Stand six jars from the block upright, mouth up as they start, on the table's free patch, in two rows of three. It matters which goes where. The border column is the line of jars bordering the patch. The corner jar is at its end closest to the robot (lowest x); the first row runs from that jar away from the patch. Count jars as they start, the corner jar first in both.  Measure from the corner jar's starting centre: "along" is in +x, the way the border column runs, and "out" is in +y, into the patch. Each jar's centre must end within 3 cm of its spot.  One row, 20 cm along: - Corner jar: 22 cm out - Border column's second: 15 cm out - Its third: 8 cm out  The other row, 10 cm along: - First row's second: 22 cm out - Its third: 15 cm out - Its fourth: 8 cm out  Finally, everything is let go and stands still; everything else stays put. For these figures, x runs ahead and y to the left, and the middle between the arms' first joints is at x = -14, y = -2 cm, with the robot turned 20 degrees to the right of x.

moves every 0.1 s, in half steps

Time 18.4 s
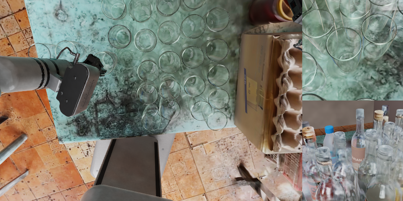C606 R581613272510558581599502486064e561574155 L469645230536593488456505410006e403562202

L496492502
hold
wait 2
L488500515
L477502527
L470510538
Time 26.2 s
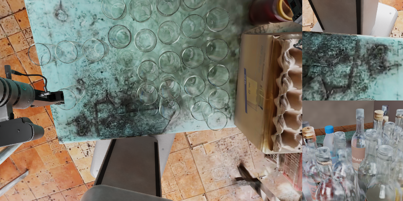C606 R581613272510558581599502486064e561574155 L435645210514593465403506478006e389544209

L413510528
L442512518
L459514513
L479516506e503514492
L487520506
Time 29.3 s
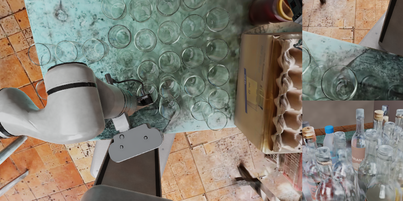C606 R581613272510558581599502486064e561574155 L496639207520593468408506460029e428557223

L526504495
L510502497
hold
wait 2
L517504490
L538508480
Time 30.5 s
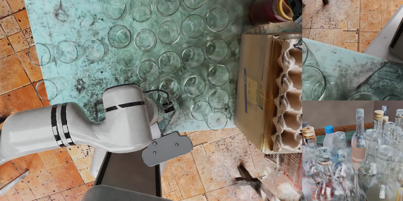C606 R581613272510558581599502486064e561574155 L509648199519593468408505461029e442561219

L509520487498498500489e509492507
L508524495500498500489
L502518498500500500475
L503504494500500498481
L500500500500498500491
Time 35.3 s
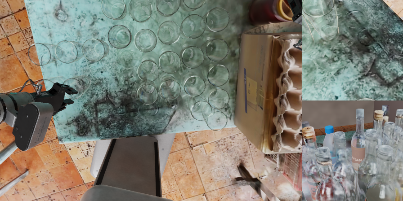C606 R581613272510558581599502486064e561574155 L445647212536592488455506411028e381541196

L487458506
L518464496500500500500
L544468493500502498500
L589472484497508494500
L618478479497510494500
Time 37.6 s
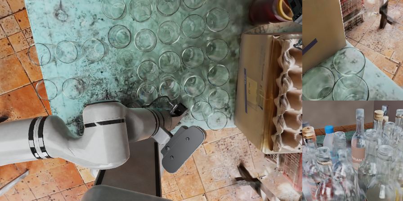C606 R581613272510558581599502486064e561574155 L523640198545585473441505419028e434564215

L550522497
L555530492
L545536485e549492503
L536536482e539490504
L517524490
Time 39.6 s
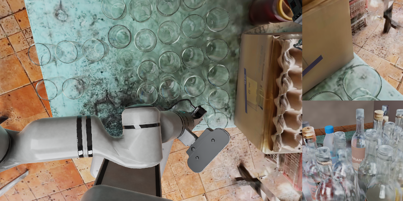C606 R581613272510558581599502486064e561574155 L535644195546584472441505419006e446560219

hold
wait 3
L484498498
L465500494
L434502485
L411502482
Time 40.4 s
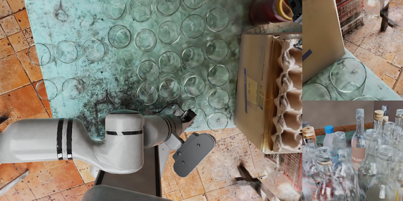C606 R581613272510558581599502486064e561574155 L527644191546584472441506420006e438560220

L385502480e394496502
L371504484e378492489
L374506492
L385504501
L399502513500494502495
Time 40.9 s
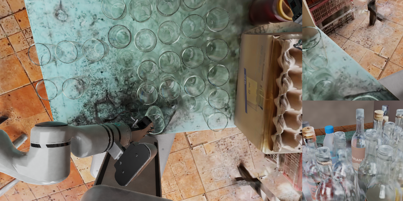C606 R581613272510558581599502486064e561574155 L498644188546584472441506420006e411557217

L406502522500490502495e410474466
L413502534500488502495e418470465
L416502539498484502495
L418502559498482500495
L416502574498482500495
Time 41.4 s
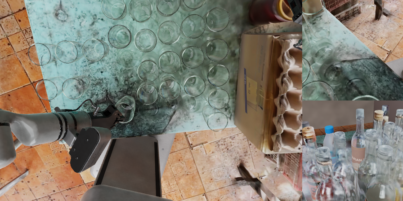C606 R581613272510558581599502486064e561574155 L478644198549584477449506414006e394547212

L422508577500482504495
L433510568500486504495e472478483
L457512547498492500495e483498478
L467516530496492500495
L481516512
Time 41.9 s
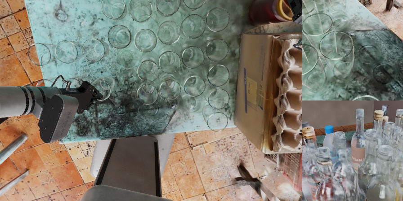C606 R581613272510558581599502486064e561574155 L465648212549585481455506411006e389542210

L491518509
L498518500
L502518498
L504510496
L502502496
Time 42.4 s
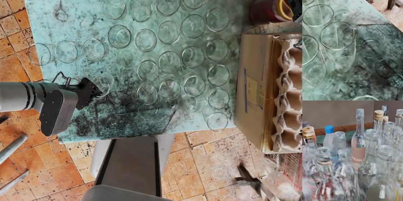C606 R581613272510558581599502486064e561574155 L464651213550585481456506411006e390545209

hold
hold
L500500498498500500524
L500500498498500500524
L490482503500500500519
L483466508
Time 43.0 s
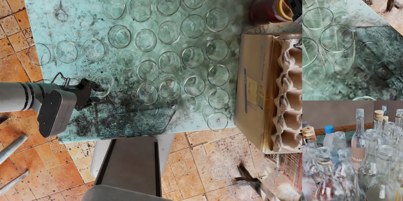C606 R581613272510558581599502486064e561574155 L463649213550584481455506411029e388543209

L456444519
L436430525
L408430540
L391436550
L387450553
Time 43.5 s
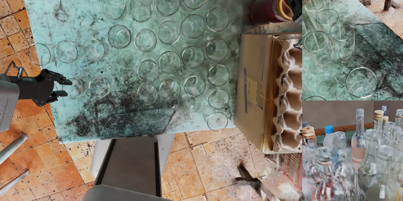C606 R581613272510558581599502486064e561574155 L445633223550584481455507411029e380530206

L397458548
L425474534
L450484526e497500494
L479492508e499506494
L494498501
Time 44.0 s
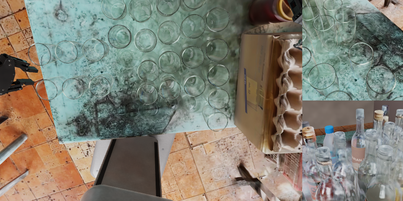C606 R581613272510558581599502486064e561574155 L430627230550585481456506410029e378527204

L501500494
hold
hold
hold
hold
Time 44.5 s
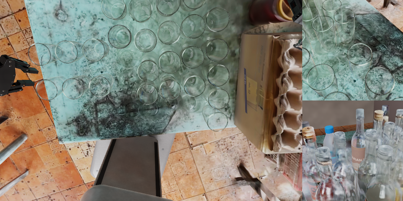C606 R581613272510558581599502486064e561574155 L430627229550585481456506410029e378527204

hold
hold
hold
hold
hold
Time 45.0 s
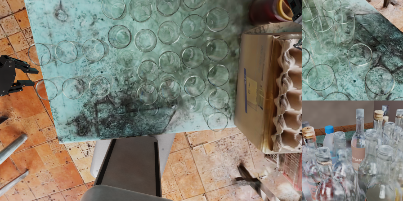C606 R581613272510558581599502486064e561574155 L430627229550585481456506411029e378527204

hold
hold
hold
hold
hold
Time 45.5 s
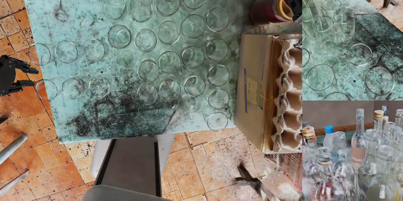C606 R581613272510558581599502486064e561574155 L430627229550585481456506411029e378527204

done
